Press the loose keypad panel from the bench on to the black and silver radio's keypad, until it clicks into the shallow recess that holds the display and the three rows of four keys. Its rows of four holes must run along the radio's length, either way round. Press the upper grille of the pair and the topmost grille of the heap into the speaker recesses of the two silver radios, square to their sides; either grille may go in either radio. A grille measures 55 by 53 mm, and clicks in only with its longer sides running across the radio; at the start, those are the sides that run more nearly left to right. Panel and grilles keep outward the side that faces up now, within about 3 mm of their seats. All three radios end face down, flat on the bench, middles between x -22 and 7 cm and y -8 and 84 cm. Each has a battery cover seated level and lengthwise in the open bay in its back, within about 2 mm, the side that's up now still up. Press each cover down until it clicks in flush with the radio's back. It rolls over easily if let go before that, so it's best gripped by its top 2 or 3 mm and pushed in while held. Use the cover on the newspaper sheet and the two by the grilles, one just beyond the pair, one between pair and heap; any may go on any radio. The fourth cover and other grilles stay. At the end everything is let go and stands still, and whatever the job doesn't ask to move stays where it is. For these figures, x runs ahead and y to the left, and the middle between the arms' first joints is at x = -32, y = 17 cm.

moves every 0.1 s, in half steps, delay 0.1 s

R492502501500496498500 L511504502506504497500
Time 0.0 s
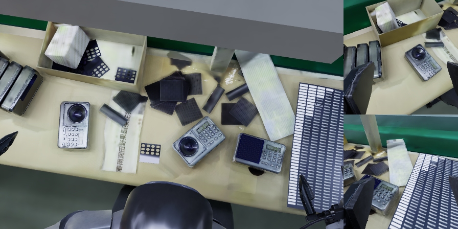C580 R579698260481527594598508517080e551704195 L423681283549561562581494442080e422669216

R483502505497490494500 L521510506511506494500
R477504506497486492500 L530514509513510494500
R475502507496486491500e504482475 L536514510513514494500
R477502506498486490500e503478471 L536514510513512494500
R473498509501486494500 L536514508511512494500e505512491
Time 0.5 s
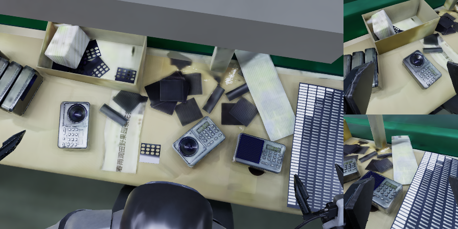C580 R575699260476531592597505523080e552703194 L427683284554553565579495439080e423673216

R473496511501488496500 L538514508509512496500e503506493
R477496508499490494500 L538512509509514496500
R477498508497490494500 L538510509511512496500
R479498508497490494500e510484486 L538510509509512496500
R479500508497490494500e511482484 L538512508510512498500
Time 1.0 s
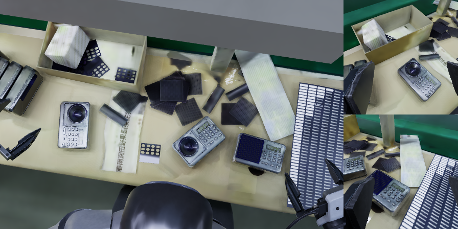C580 R571699262470533590595502531080e553701192 L433686286560547565574497433080e423677215

R475498508499488494500 L538512509510512498500
R481496507502492498500 L527508505506510499500
R485498507499494496474 L527508505504510499482
R485498507499494496474 L530508507504510499482
R481498507497492496485 L536508510506512501490
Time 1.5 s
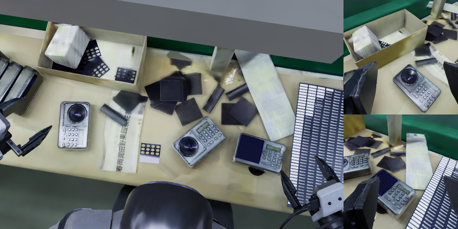C580 R567699264466535587593499536063e554698190 L439689287565543563570499429068e424680215

R481498507497492494500e513488494 L538510509506512501500
R479500508497490494500e513486494 L538510509508512501500
R477500508497490496500 L538510509508510501500
R477498510499490496500 L536510508506510501500
R479498508497492496500 L538510508506512501500
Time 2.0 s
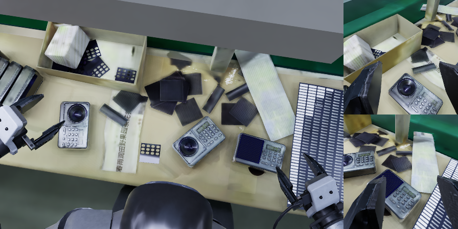C580 R563699265462539584591497542054e557697190 L446691290569540561565503424062e424682217

R479498508497492496500 L538510509506512501500
R479500508497492496500 L538510509505512503500
R479500508497492496500e516486497 L538510509505512503500
R481500507497492496500e518484497 L538508509505512503500
R479500508497492496500 L540508509505512503500
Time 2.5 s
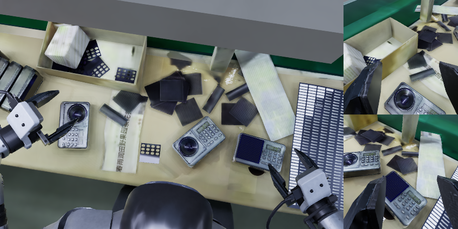C580 R559700267459542581588495548054e559696190 L452693292572539557560505420062e424684219

R479498510499492496500 L540508509505512503500
R479500508497492496500 L540508509505512503500
R479500508497492496500 L538508508505512503500
R479502508497492496500 L538508508505514505500
R479502508497492496500e521482502 L538508508505514507500
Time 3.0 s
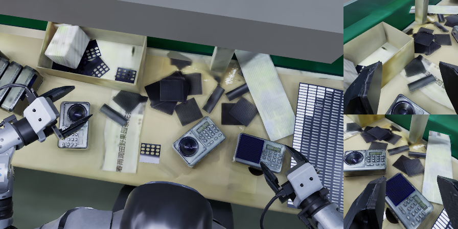C580 R554700269455546577585494553054e563693191 L459696294575538553555508417062e424685223

R481502505495492497500e522478500 L538510509505512507500
R479500508498492498500 L540510507503512508500
R479500508498494498500 L540508507503512506500
R479504508497494496500 L540508507503512506500
R479504508497492496500 L538508508505512505500
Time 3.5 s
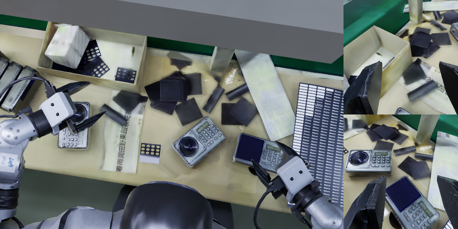C580 R550701270452549573581493558054e567691193 L466698297577541549548512413062e423685228

R481502507495492497500e522480510 L538508508505512505500
R481504505495492497500e526474510 L538508508503512508500
R479504506495492497500 L536510508502512510500
R479502508498494498500 L536512508502512510500
R479502508497492496500 L534514506502510510500
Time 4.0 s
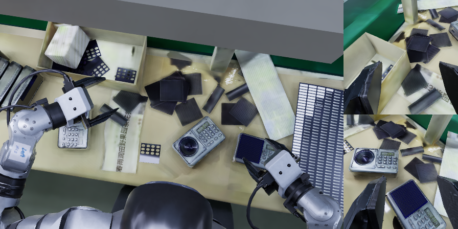C580 R545702272449553568577493563054e572687196 L473700299579543544541516410062e423685234

R479504506495492497500 L534516506500510510500
R479504506495492497500e522478519 L534516506500510510500
R476506504497492496500e524474518 L534514508500512510500
R480502503498492498500 L523512506499508508500
R479502508500494498500 L523514506498508513500
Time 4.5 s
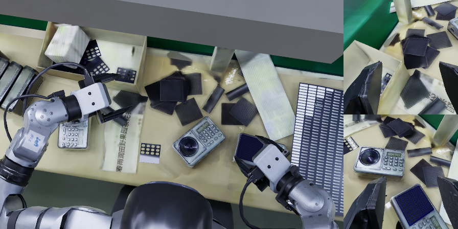C580 R541703273447557563573493568054e576684201 L480703301579548538533519408062e424684241

R477502510497492496500 L525516506499508514500
R475508508495490495500 L530516507499508516500
R472510503493488495500e520476535 L527522505497508515500
R474512505493490495500e520472535 L528518507499510516500
R477508506495492497500 L525518506499510514500
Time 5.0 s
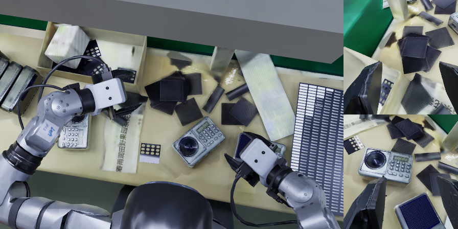C580 R535705274445561557567492574054e580682208 L486706303576556533526521406062e425683248

R475506508495494497500 L523520502497508515500
R473510507495492495500 L523522502495506517500
R472516505493490493500 L523520504495508517500
R472518503491490495500e506486546 L523520502495508519500
R474520503491492494500e504488548 L519522503495508519500
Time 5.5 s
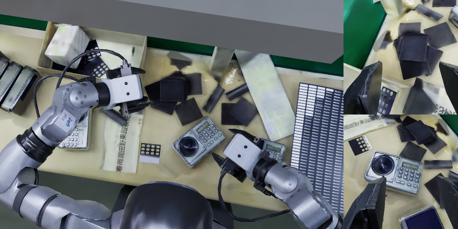C580 R528706275442564550560491580054e582679217 L491709305571564528518521404062e429684256

R484512503493496497500 L513512502499506514500
R482512503493494497500 L511512504498504513500
R480514503493494495500 L511510504499504514500
R475512508495490495500 L515508505499506516500
R474518503493492493500 L515512505497506517500
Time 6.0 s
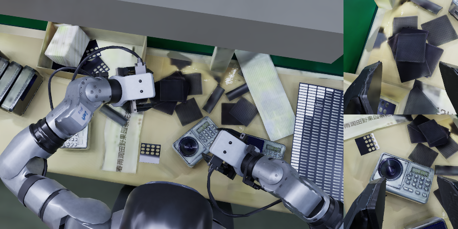C580 R522709275441568543554493584054e582679226 L494713305565573522513519403062e433684262

R474518503493492493500 L515514503495506517500
R482514503495494495500 L511508504498504513500
R484514503495494495500 L507508503499502514500
R483514505497494492500 L509506505499502514500
R475512507497492492500 L511504506497504515500
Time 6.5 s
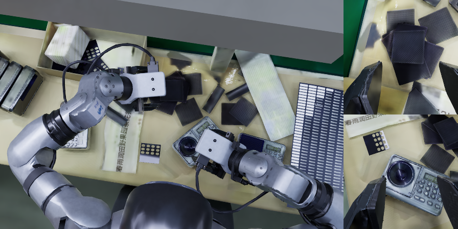C580 R517713275441572535547496588054e579682235 L497717305557580517508516402062e437683267

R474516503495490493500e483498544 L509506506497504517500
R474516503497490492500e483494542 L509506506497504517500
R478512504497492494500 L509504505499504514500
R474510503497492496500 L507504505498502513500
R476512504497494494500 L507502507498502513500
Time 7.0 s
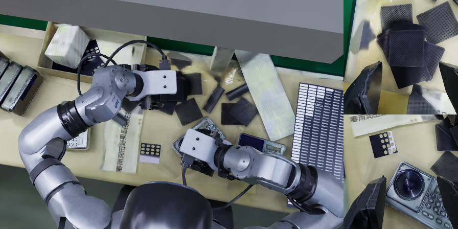C580 R511717274442576528540497592054e575683244 L499719305548587512504512401062e443682272

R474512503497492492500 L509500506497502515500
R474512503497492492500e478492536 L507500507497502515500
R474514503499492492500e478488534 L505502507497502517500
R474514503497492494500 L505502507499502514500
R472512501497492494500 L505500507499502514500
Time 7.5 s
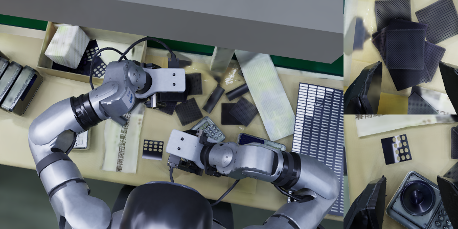C580 R505721273444580521533498594054e570683251 L500722306539592507502507400062e448680276

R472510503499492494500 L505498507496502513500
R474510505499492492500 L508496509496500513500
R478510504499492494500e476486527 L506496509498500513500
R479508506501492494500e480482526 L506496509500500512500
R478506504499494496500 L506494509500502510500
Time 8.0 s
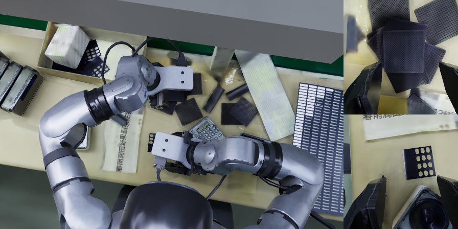C580 R499724272447584514526500597054e564684257 L501723305530595501501501400062e453678278

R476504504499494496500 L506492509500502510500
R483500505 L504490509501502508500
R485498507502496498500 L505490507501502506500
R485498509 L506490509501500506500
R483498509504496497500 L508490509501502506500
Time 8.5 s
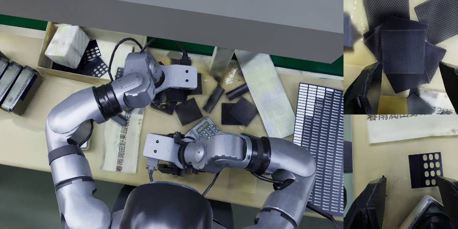C580 R496727271449585510522501597054e560683260 L502724305524597497501497400062e457677280

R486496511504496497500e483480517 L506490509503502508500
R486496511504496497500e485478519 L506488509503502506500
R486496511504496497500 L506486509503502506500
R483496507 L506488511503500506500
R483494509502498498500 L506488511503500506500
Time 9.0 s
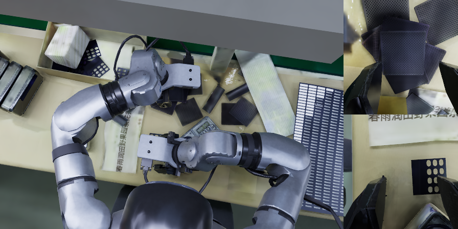C580 R494728270452587508519501598054e557681262 L502725305520598495501494400062e460676281

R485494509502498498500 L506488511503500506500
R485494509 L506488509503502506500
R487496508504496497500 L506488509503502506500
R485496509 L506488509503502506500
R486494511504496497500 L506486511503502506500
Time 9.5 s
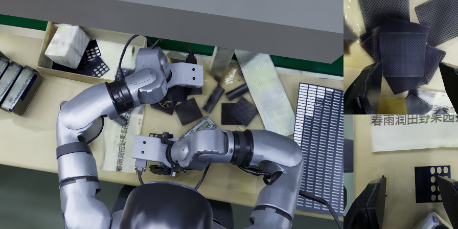C580 R491729270453588506517502599054e553681264 L503726305516598492502492400062e462675281

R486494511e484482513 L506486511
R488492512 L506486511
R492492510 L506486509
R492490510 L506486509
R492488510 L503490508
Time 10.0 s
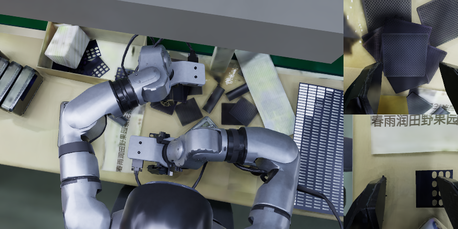C580 R490730270455589505515502599054e551680265 L503725306514599492502492400062e464674282

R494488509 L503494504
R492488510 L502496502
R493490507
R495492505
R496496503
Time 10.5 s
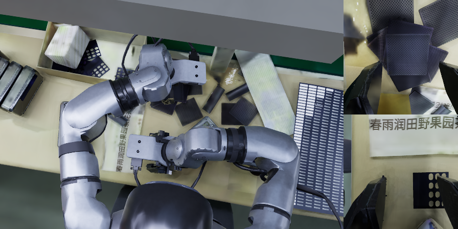C580 R490729271455589506515501599054e551679265 L503724307514599494502494400062e464674282

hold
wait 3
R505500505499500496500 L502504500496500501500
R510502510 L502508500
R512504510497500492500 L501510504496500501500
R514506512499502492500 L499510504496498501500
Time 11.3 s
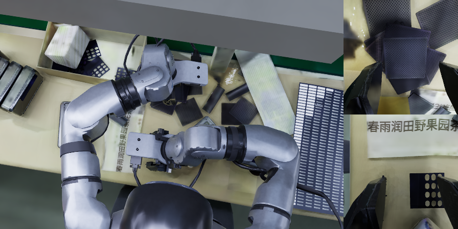C580 R490728272455589506515501599054e551678266 L504724307513599492500492400062e465674282

R514506510498502490500 L500510502
R513506506497502492500 L498510502496498503500
R513506506497500492500 L498510500
R511506502 L498508500
R511504506499500494500 L496508501
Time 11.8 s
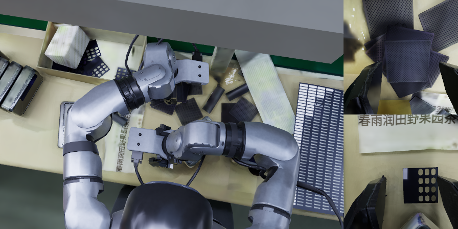C580 R491729274459591505516502599054e550677267 L505726307513599491500490400062e467674282

R512500508501502494500 L496510501
R514498510501502492500 L496510501
R514498508501500492500e497478507 L496510501
R511498506499500492500e497476507 L498510500
R511500504499500492500 L498510500
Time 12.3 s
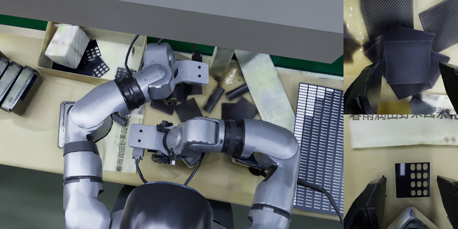C580 R493728276463593507516499599054e550674267 L505727307512599490500490401062e467675282

R511502502497502492500 L498510500
R511500502497502494500 L496510501
R508502501 L498508500
R506502499 L498504502e500492502
R506502499 L498504500e500492502
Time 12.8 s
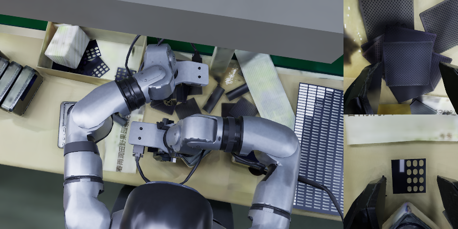C580 R494728277466594507517499599054e549672268 L505728307512599490500490400062e467675282

R506502497 L498504498
R506502499 L496504501
L496504501
L498502498
hold
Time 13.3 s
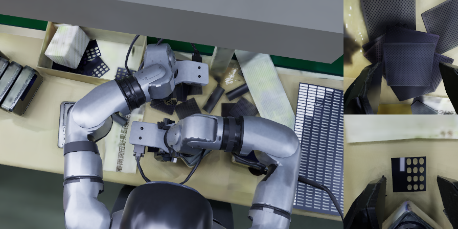C580 R495728277466594506517500599054e549672268 L505728307512599490500490400062e467674282

hold
hold
hold
R498512500 L498500500498500500479
R498524498 L498500500498500500479
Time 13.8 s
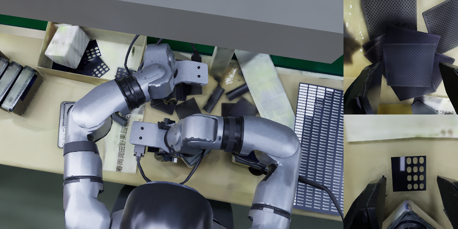C580 R495728277467594506517500599054e549672268 L504728307512599491501491400058e467674282

R496524501 L500500498498500500488
R496522501 L502492500500502500490
R496522501 L502484500500502500490
R498516500 L502472502500500500490
R498508500 L502464502
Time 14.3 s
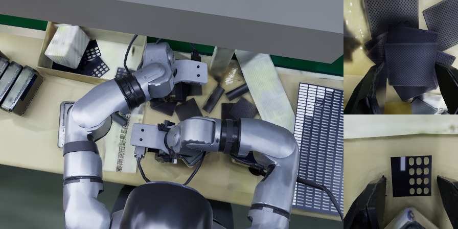C580 R495733277467594506517500599054e549674268 L504727307512599489501489401052e467673282

R498504500 L502464502
R500504498 L498466500502502498490
R500504498 L494466501
R500504498 L492464501503502495490
R500504498 L494464499503504495490
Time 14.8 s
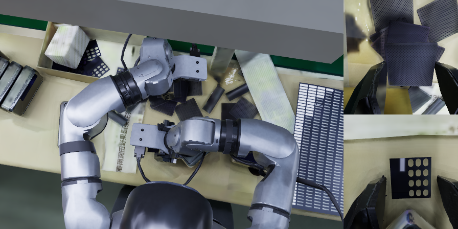C580 R495733277467594506517500599054e549675268 L503720307512599490501490401052e465669282

R500504498 L494464499503502493490
R500504498 L496462499503502493490
R502504498 L496462499503502493490
R502504498 L491466497503504495490
R502504498 L484472499503502495490e475472494
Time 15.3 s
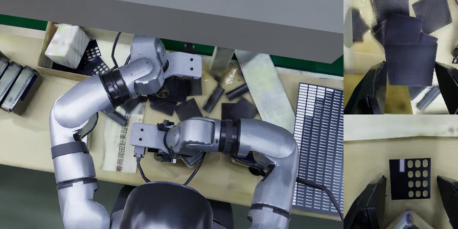C580 R495733277466594506517499599054e549675268 L500714307514599491500491400052e461665282

R502504498 L481474497e472472493
R502504498 L479478496501502496490
R502504498 L479482496
R502504498 L477478496501502496490
R501504496 L479476498503502495490
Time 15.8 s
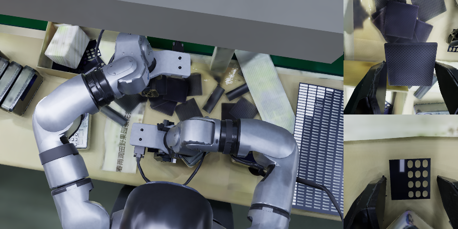C580 R495733277466594506517499599054e549675268 L494709306516598492500492400052e455661280

R501504496 L477480496
R501504496 L477484494
R501504496 L477486494501504496490
R501504496 L478488492501504496490
R501504496 L477490494501502496490
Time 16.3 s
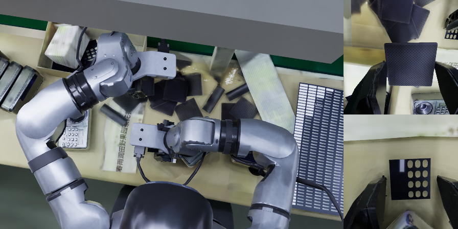C580 R495733277466594506517499599054e549675268 L488706305517598492501492400052e449659277

R502504498 L476490492e473484483
R502504498 L476490492501502496490e474484480
R501504496 L487496494
R501504496 L485502495
R501504496 L481500495
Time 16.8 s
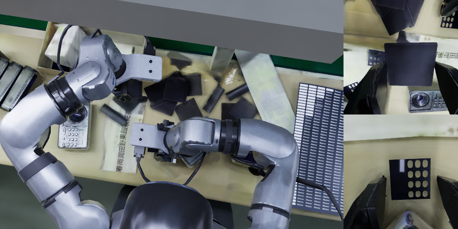C580 R495733277466594506517499599054e549675268 L482705303518598492500492400052e443657274

R501504496 L472502493
R502504498 L472504493502502498490
R502504498 L472504493
R501504496 L472502493
R501504496 L472502493
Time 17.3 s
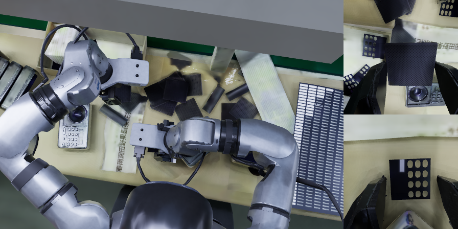C580 R495733277466594506517499599054e549675268 L475706301519598492501492400052e438657270

R501504496 L483502497
R501504496 L481504497504502499490
R501504496 L479508496
R501504496 L472508493
R502504498 L472508493
